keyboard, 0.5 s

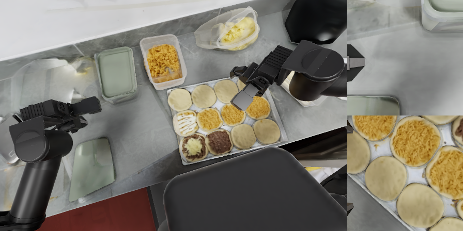R 257 646 294, -2 98 21, -79 -15 60, 92. L -344 700 159, 2 100 9, 32 8 -94, 0. Camera 754, 0 97 26, 100 0 0

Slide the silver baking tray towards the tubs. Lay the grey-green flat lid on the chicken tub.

R> d132 f32 s26 k10 e28 j3 L> a2 f10 s30 k4 j1
